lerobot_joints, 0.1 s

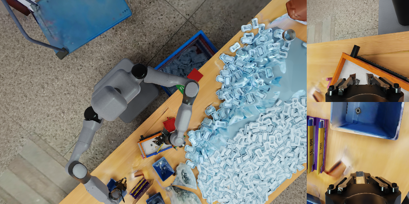R joints -112 -35 52 69 -140 -29 68, 494 -448 106, 0 27 -96, -95 -29 -9, 16. L joints 143 60 -109 -89 -18 -35 58, 424 -71 137, -23 -51 -83, -9 86 -50, 23. Camera 153 167 2011, 3 -2 -100, 69 72 1
{"right_j1.pos": -112.5, "right_j2.pos": -34.9, "right_j3.pos": 52.4, "right_j4.pos": 68.6, "right_j5.pos": -139.6, "right_j6.pos": -28.6, "right_j7.pos": 68.0, "right_grip.pos": 18, "left_j1.pos": 143.2, "left_j2.pos": 60.4, "left_j3.pos": -108.7, "left_j4.pos": -89.1, "left_j5.pos": -17.9, "left_j6.pos": -35.2, "left_j7.pos": 58.2, "left_grip.pos": 26}

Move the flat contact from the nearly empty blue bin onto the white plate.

{"right_j1.pos": -109.3, "right_j2.pos": -36.0, "right_j3.pos": 53.6, "right_j4.pos": 78.0, "right_j5.pos": -140.5, "right_j6.pos": -25.2, "right_j7.pos": 65.3, "right_grip.pos": 0, "left_j1.pos": 147.8, "left_j2.pos": 52.7, "left_j3.pos": -108.6, "left_j4.pos": -89.1, "left_j5.pos": -25.7, "left_j6.pos": -34.9, "left_j7.pos": 54.6, "left_grip.pos": 27}
